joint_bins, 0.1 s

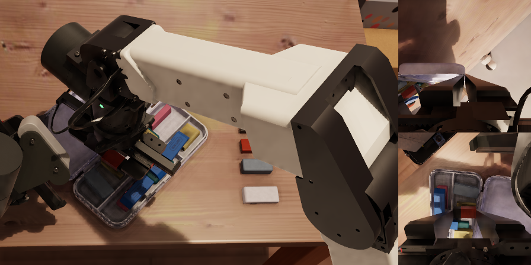R joints 47 124 92 -58 1 84, 274 0 36, 0 0 -100, 60 80 0, 39. L joints -44 92 21 43 -22 34, 311 98 74, 84 -28 -45, 53 57 63, 2. Camera -22 4 696, 45 -16 -88, -6 -99 15

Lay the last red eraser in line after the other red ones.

128 126 133 122 128 128 90 128 128 128 128 128 128 0
